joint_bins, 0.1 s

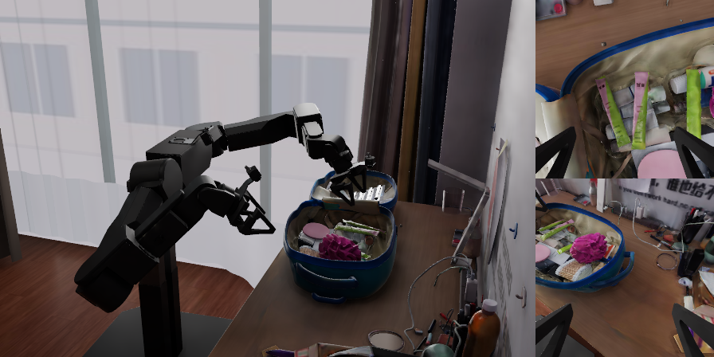R joints -11 69 -25 -122 -88 -1 74, 472 -352 269, 74 40 -54, 48 -88 1, 99. L joints 100 -23 -94 96 91 57 -68, 655 71 188, 48 -4 -88, -26 -96 -9, 95. Torso joints 160. Base. Camera 783 -1545 827, -23 91 -34, 97 25 0

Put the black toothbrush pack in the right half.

128 128 128 128 128 128 128 252 128 127 128 128 129 123 127 244 128 128 128 128
